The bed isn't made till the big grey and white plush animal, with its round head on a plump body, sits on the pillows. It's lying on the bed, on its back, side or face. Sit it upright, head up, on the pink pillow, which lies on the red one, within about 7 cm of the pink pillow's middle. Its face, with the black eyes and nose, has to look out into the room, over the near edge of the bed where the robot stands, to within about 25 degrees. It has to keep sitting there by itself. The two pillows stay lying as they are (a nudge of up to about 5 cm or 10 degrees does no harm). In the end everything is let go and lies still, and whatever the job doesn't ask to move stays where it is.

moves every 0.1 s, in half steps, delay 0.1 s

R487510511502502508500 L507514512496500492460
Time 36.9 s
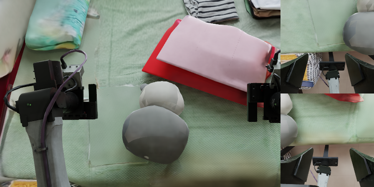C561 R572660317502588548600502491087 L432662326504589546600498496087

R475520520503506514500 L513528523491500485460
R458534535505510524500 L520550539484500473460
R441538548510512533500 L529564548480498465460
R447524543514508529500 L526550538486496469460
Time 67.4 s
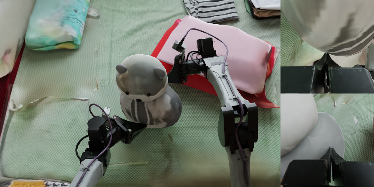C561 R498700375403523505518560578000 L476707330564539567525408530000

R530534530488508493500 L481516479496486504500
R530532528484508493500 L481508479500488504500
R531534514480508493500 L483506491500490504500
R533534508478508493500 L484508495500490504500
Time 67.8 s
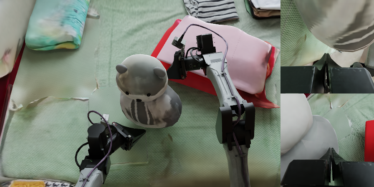C561 R499699381403524507519557580000 L475709324561541568524409533000

R530532506478508495500 L482510497498488504500
R529530508480508495500 L480508495500488504500
R529532508480508495500 L480506495500488504500
R529532508480508495500 L480506497500490504500
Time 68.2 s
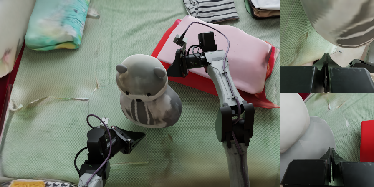C561 R500699383403524508521557580000 L475709322560541569524409533000

R529532510478508495500 L480508495498490504500
R528534504476508495500 L482508499500490502500
R528536498476506495500 L484508503500492504500
R525538490474506494500 L487506509500492504500
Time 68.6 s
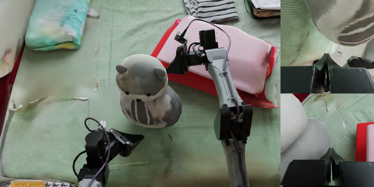C561 R501699386403524509521555581000 L473710319559541570524409534000

R523536491476506495500 L487502513500492504500
R521536489478506495500 L487502515502492504500
R521536491478506495500 L489500515502492504500
R519530491480506495500 L491500513502494504500
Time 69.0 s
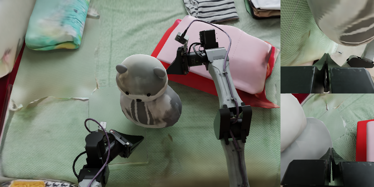C561 R502701386404525509522559578000 L473710319558542570524409535000

R514510493488504497500 L493498510
R506508494492502498500 L495496508
R500504494 L498496506
R498504494 L500494506
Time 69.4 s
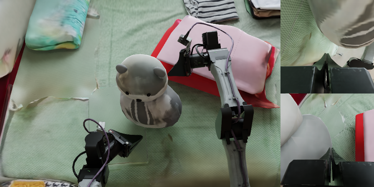C561 R504703385404527510525562574000 L472711320556543571524410536000

R496500496 L502494504
R496498496 L502492504
R496492498 L502490504
R496490500 L502490504
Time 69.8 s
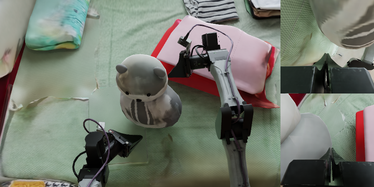C561 R504705385404527509525564572000 L472711320556543571524410537000

R496486500 L502490504
R496484502 L502492504
R498486502 L502492504
R500486502 L500494504
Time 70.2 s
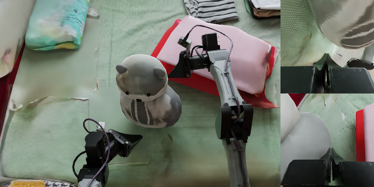C561 R504705385404527509525565572000 L472711320556543571524410536000

R500486502 L500496502
R498486502
R498486502
R500486502
R500486502
R500486502
R500486502
R502482502498504498540 L500500498502502500540
R504478502490510497540 L498500498504504500540
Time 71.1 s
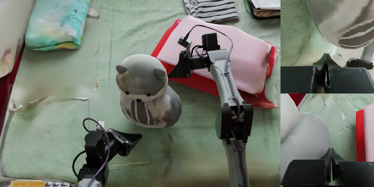C561 R504705385404527509525565572007 L472710321556542572524409535006

R508474500478520493540 L498500498506508502540
R510476497469528492540 L496500496508512502540
R512484497463534490540 L500498492510516501540
R514494501463538492524 L502494492512518501524
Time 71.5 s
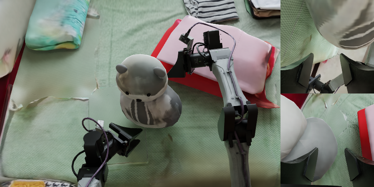C561 R505698383406531514532570563073 L470711321556542572526409533072

R516506503463542492506 L503492490514520501507
R516510505462544494500 L501492490516520501500
R518510507466546496500 L501492490516520501500
R519508509470548498500 L501492490518522501500
